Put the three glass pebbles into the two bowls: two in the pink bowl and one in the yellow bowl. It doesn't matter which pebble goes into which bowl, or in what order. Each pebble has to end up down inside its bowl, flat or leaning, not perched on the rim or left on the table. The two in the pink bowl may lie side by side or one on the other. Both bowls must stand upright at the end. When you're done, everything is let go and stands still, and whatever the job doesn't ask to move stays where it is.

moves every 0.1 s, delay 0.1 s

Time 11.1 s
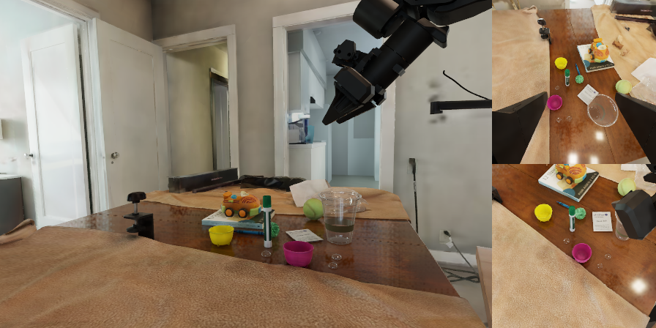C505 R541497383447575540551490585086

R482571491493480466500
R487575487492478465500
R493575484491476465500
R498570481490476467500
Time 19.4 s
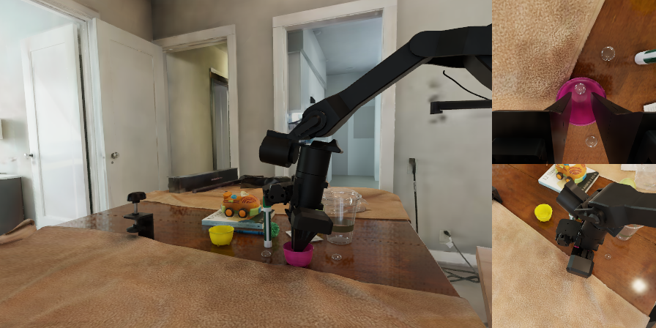C505 R523552375480598502504499600023

R504491501500497495509
R508492501501494489509
R509491501502493486500
R509491501502493485500
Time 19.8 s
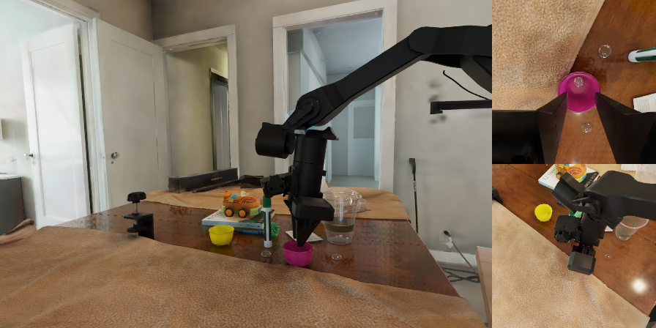C505 R526548375491600502498498600033

R509491501502492485500
R510491502502492486500
R506496501501495492500
R502499500500498497500
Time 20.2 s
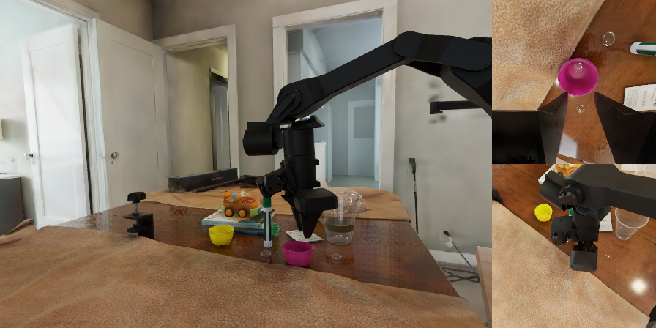C505 R529544376508600505488496599033

hold
hold
hold
hold
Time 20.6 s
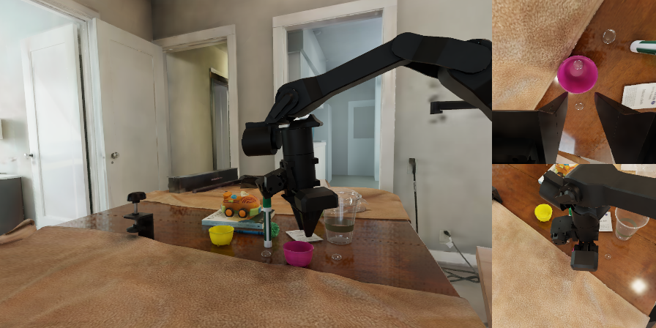C505 R529544376508600504487497599033

R515511503502496491500
R544527509504487474500
R552528511504484470500
R530515506501491482500
R507502501500498496500
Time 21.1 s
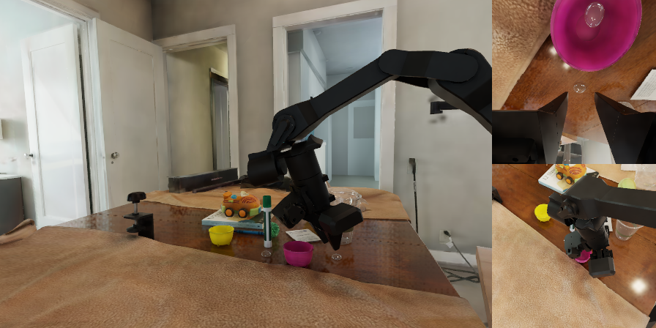C505 R544553379536592511471499596033

hold
hold
hold
hold
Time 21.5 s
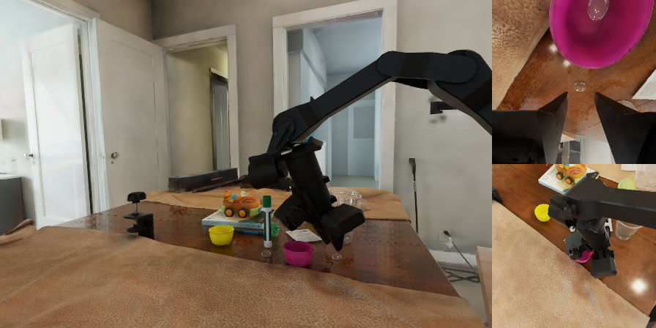C505 R544552379536593511472499596033

R502504501
R504509501
R506512501
R506511502
R504506502
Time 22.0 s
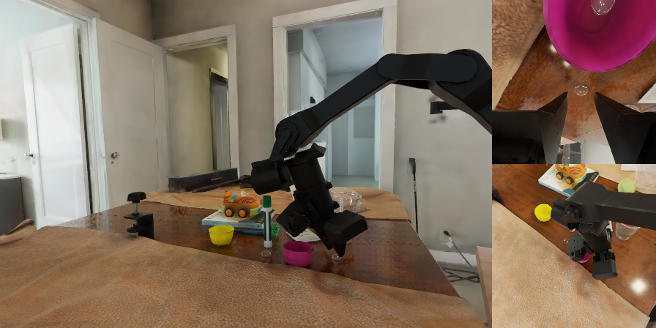C505 R545556379535593511472499596033

R502504501500500500495
R501503500500500500495
R500504500500499499493
R500504500500500500495
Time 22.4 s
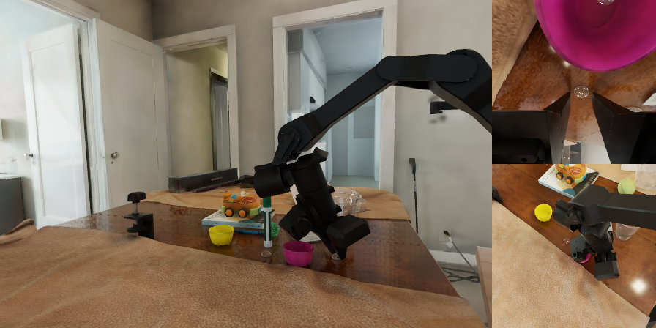C505 R546558380536593511472499596025

R500502500500500500490
R501500500500500500495
R500500500500500500488
R500500500500500500490
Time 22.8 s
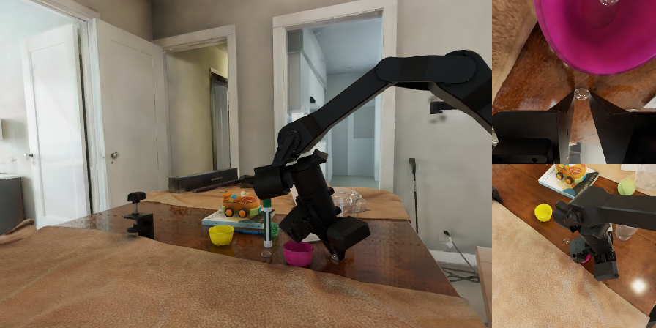C505 R546558380536593511472499596016

R499494499500500500492
R497489499500500500493
R495486499500500500493
R496488499500500500493
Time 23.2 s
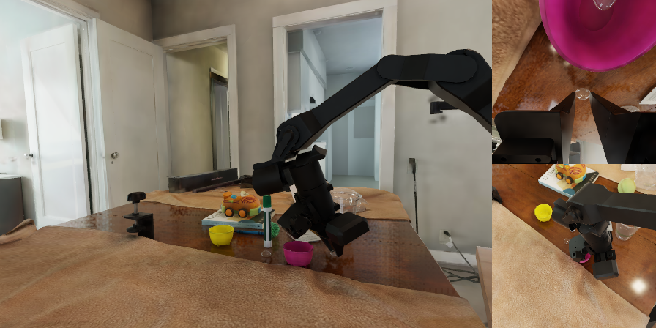C505 R545555380536593511471499596014

R496488499
R495487498
R495488498
R497494499
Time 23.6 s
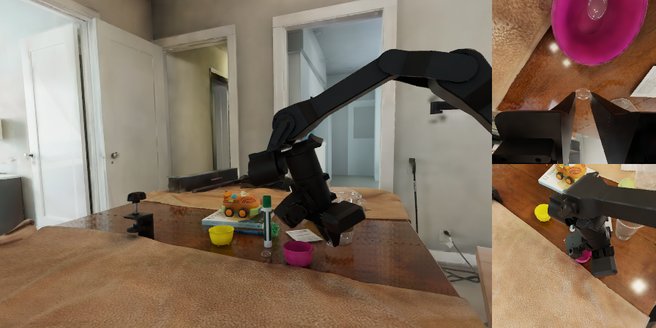C505 R543550379535593511471499596014

hold
hold
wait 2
R497499500500503503490
R487497497501511509490
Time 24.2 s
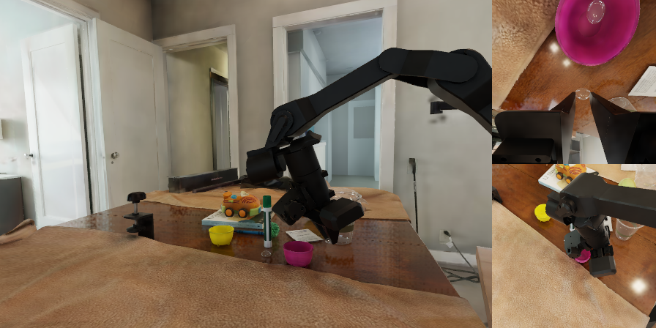C505 R543550379535593511472499596014

R476494494501521517490
R468490492500527522490
R466487492498527523490
R470487493497524520490
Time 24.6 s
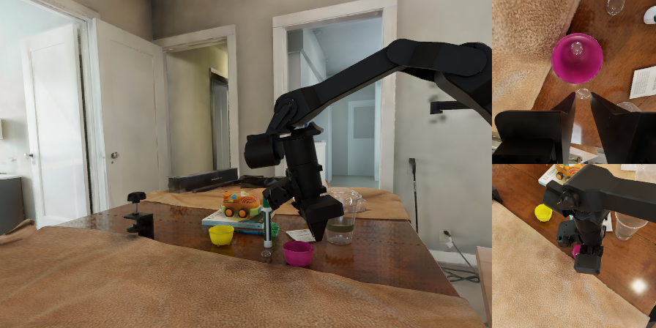C505 R531546376512599503506496600014

R481490496497516513490
R492495497499507506490
hold
hold
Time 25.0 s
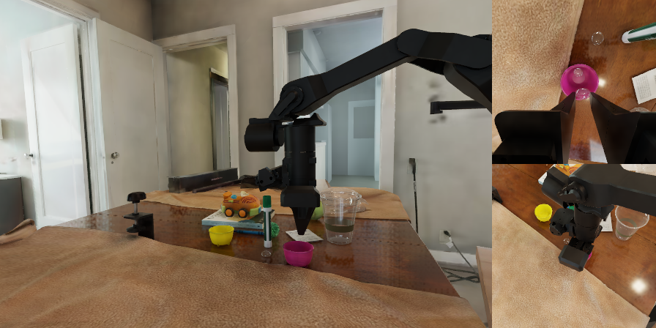C505 R526544375500600501520499598014

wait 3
R499503501
R497507501
R496511500
R496512500
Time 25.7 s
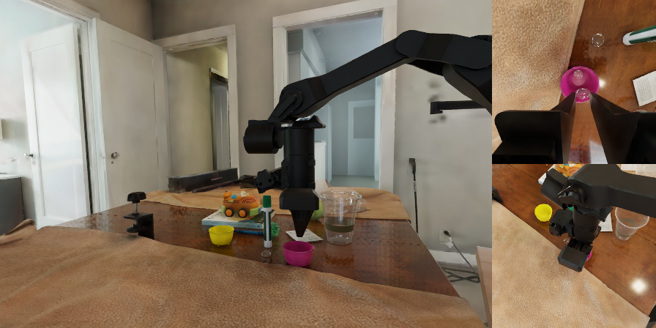C505 R525546375500600501520499598014

R497514500
R498515500
R499511500
R499510500
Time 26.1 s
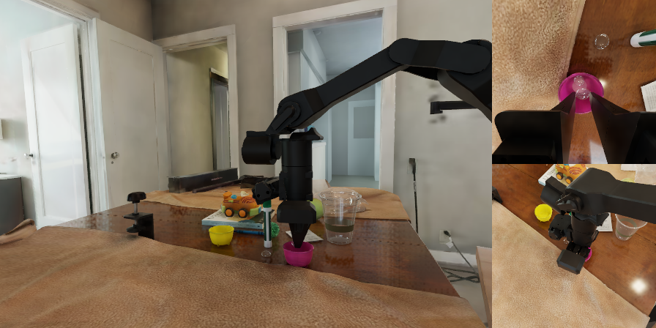C505 R525551375500600501520499598014

R499512501
R499511500
R500506499499500500514
R500502500499499500511
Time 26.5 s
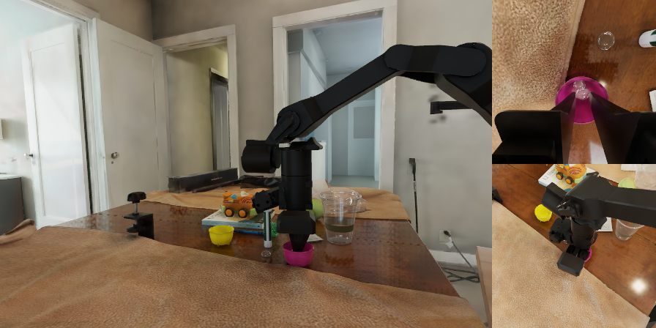C505 R525555375500600501520499598015

R500501499500499500509
hold
hold
hold
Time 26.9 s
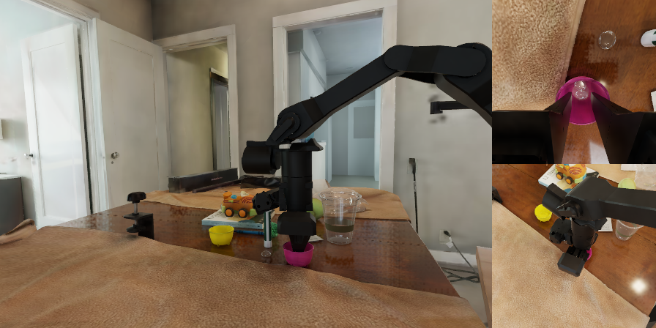C505 R525555375500600500520500598024

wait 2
R500494500
R500488500
R500484500
R497487502502506503509
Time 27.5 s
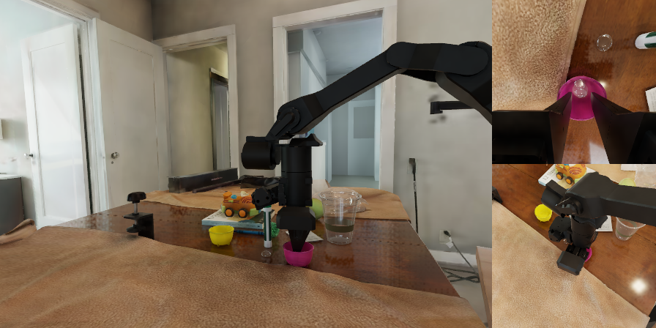C505 R525551375500600500520500598024

R494489504504511507509
R493491505505513509500
R493491505506512509500
R493491505506513509500
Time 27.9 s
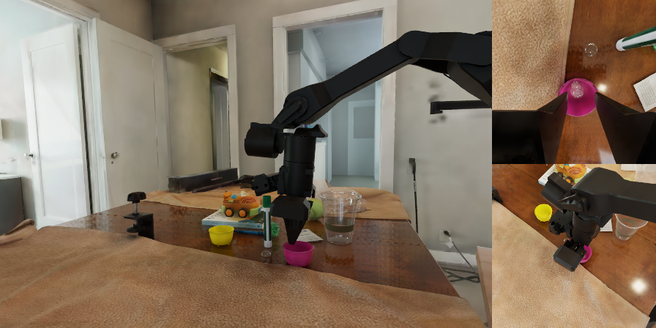C505 R522547377490599508535496594033

R493491504505513509500
R493491505505513509500
R493491505506513508500
R493491505506513508500
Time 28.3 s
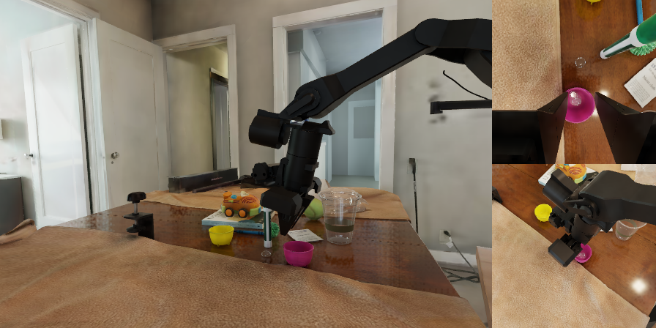C505 R519543379480596519552494585033

R493490505505513509500
R496494503503508506500
R499499500501502502500
hold
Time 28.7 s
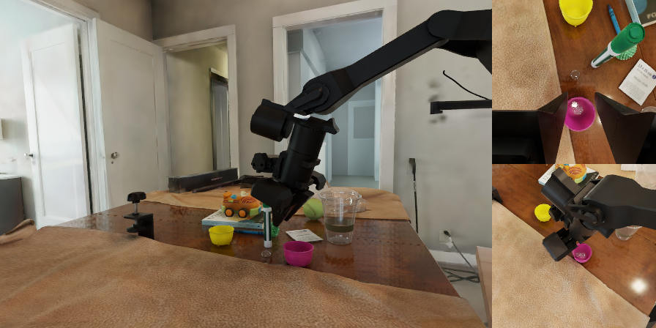C505 R517541380475593526562494578033

hold
hold
hold
R493512504500501500500
R482534512501503501500
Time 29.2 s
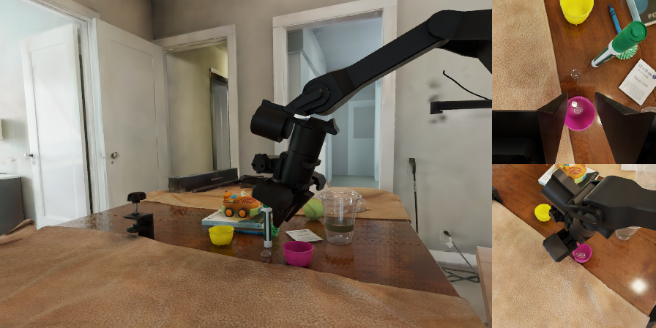C505 R516542381475593526562494579033

R479541513501503502500
R489524507
R497505502
hold
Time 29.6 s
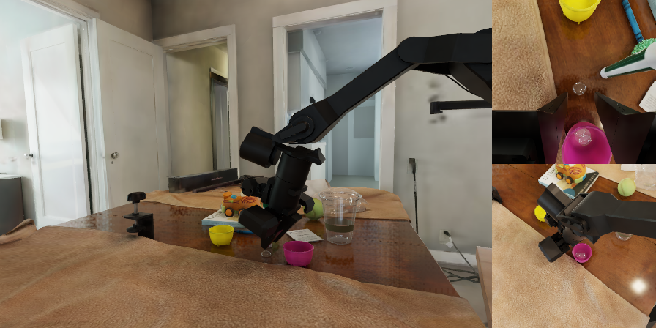C505 R511552384474593528564495577033

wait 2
R498504502
R496508502
R495511503
R496512504
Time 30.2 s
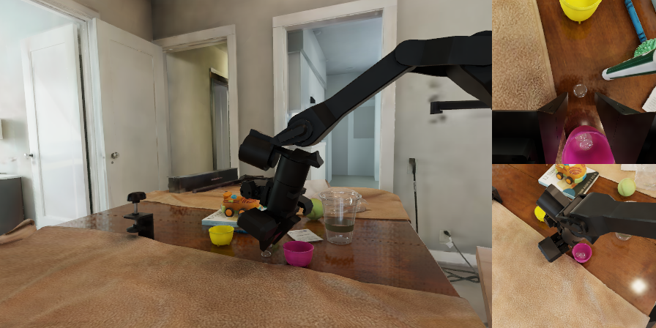C505 R510555384474593528564495577033

R497509503500500500495
R499506501500500500495
R499503500500500500493
R500503500
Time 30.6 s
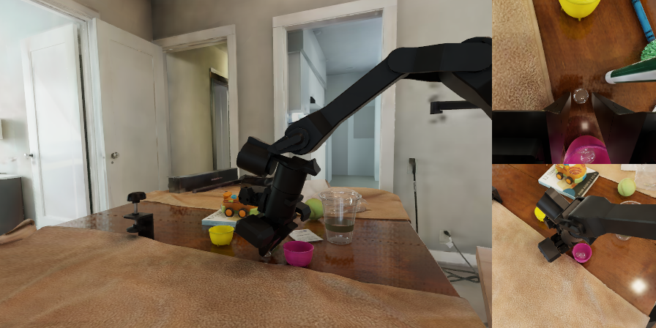C505 R510558385474593528564495577025

R500502500500500500490
R500501500500500500495
R500501500500500500488
R500500500500500500489
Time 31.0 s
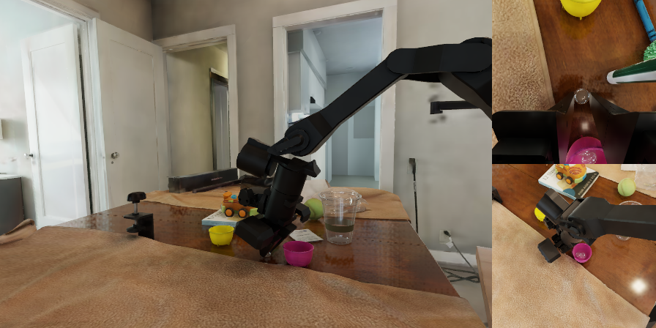C505 R509558385474593528564495577017

R499495498500499500491
R497489497500500500492
R495486496500500500492
R495485495500500500492
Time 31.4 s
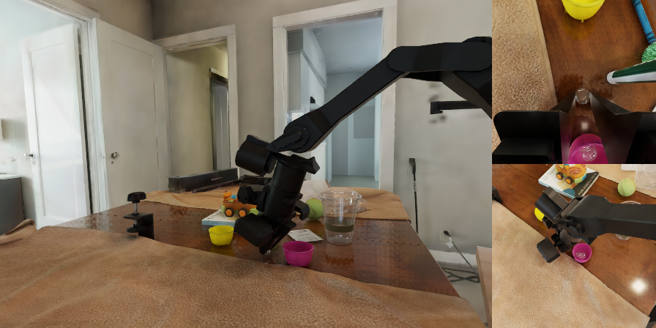C505 R508555384474593527564495577015

R497490497
R497490497
R496489496
R495486495
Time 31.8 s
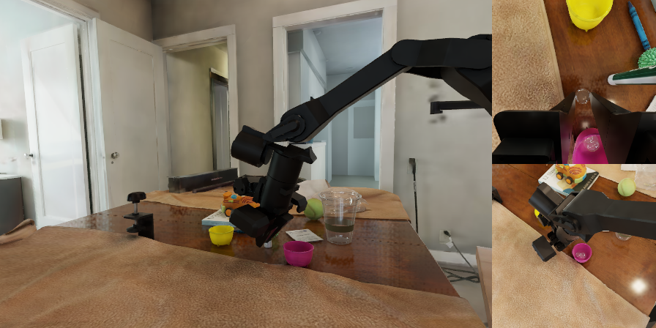C505 R507551383474593527564495577015

R496489496
R496489496
R495488496
R495487495
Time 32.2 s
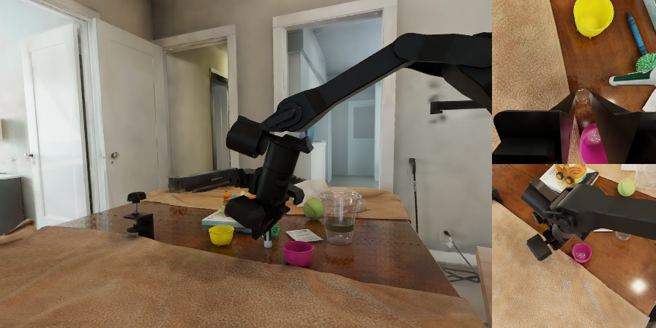C505 R505546381474593527564495577015

R496489496
R498495498
hold
hold
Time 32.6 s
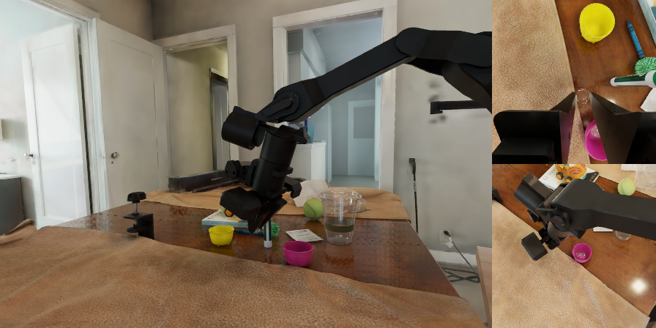C505 R504544379474593527563495577015

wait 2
R494498506503498501490
R481493521509495502490
R467486539517491503490
R462482548521490503490
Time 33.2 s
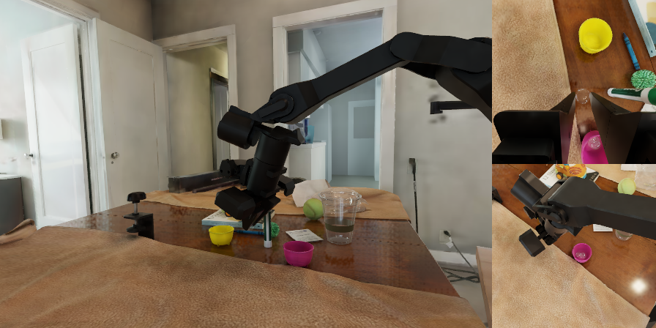C505 R497541387470588536559487580015

R467482544520492502490
R479487530513495501490
R491494513506498500490
R498499503
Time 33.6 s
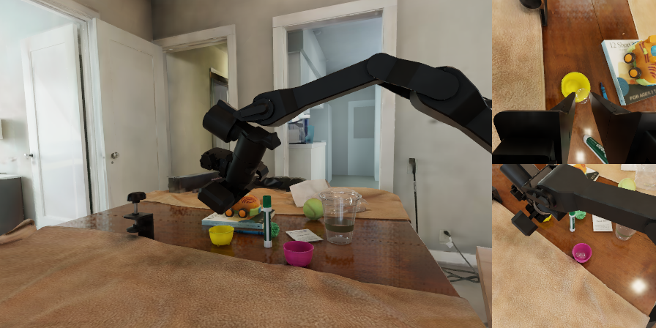C505 R488537400465580550552472581015

hold
hold
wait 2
R498505503
R497509505
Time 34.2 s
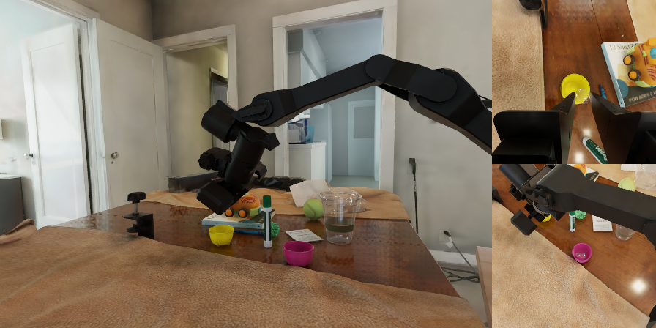C505 R487537400466580550552472581015

R496513506
R496512506
R497508504
R496508503
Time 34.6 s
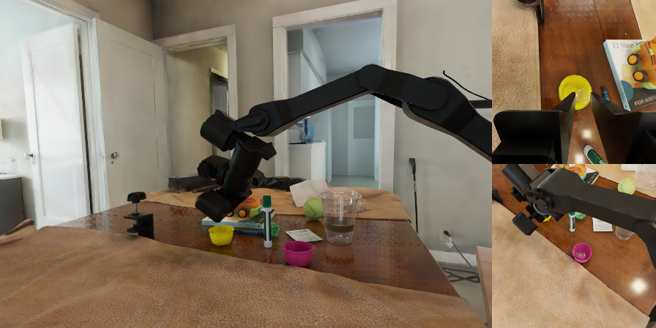C505 R486542402466580550552472580015

R495510505
R496508504
R497509504
R496510505
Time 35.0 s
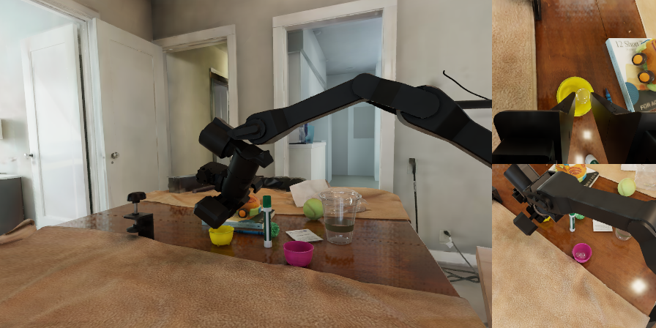C505 R485545404466580550553472580015

R497509504
R497509504
R495511505
R496509504
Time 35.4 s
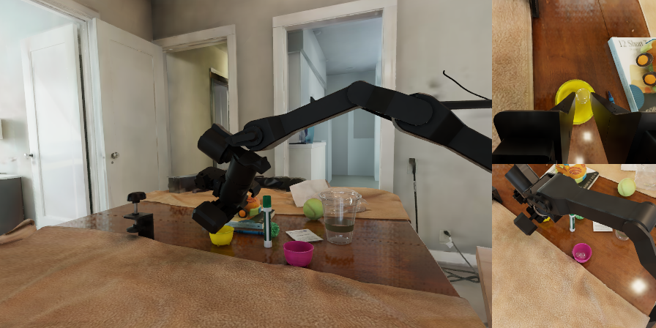C505 R483550406466580550552472581015

R499504501500499500514
R500500500500499500510
R500500500500500500508
R499499499500500500495
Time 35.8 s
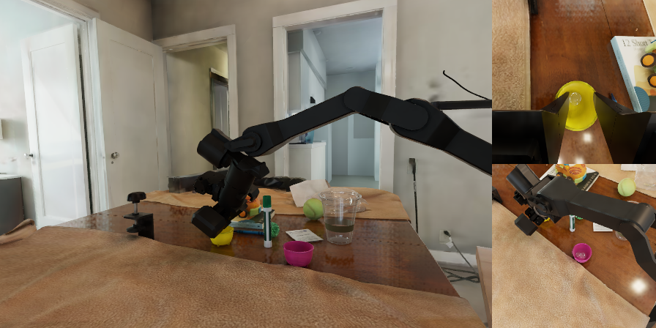C505 R483550407465580550552472581019

R500501500500500500505
hold
hold
hold
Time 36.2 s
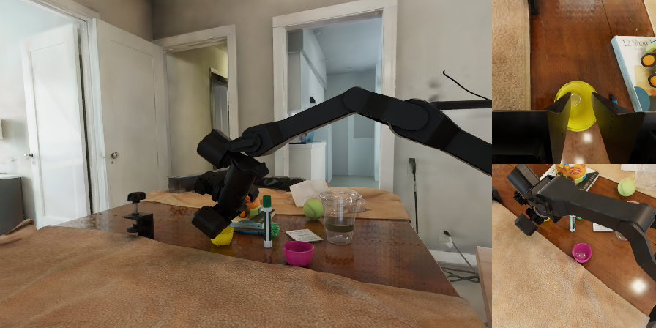C505 R483551407465580550552472581025

R500496500
R500492500
R502489497500500500508
R504488495500500500508
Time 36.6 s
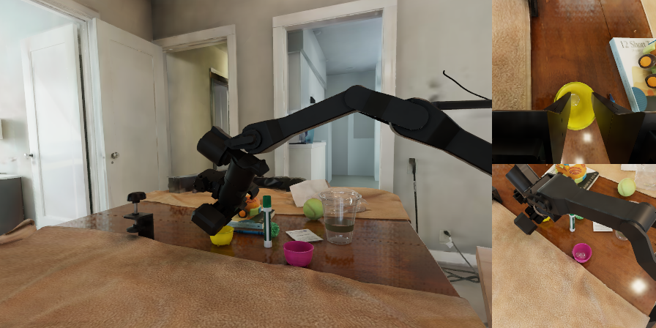C505 R483548406465580550552472581028

R505489493
R504491494
R504491495499500500511
R504490494499500500511
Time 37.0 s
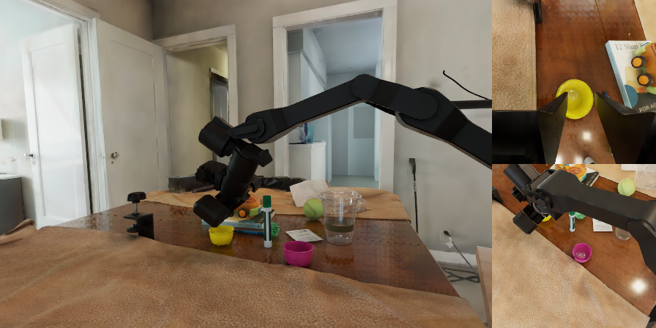C505 R485544404465580549551472581039

R505488494500500500506
R504490494
R504490494500500500521
R505489494500500500521
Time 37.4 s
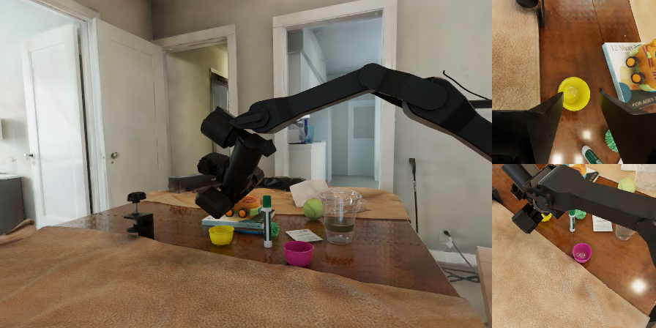C505 R487539402465580549551472581056

R505488494500500500509
R504490495
R502496497
hold
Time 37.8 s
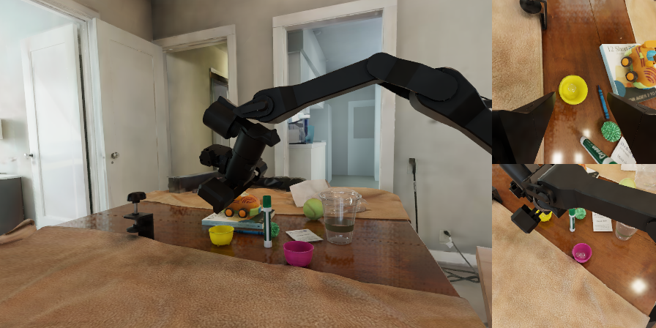C505 R488535400465579549552472581065

hold
hold
hold
hold
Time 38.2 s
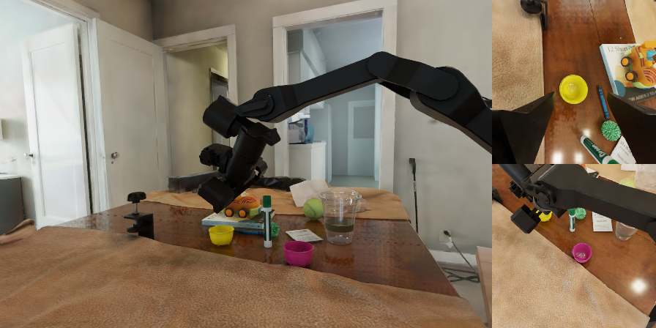C505 R488535400465580549552472581065

hold
hold
hold
hold
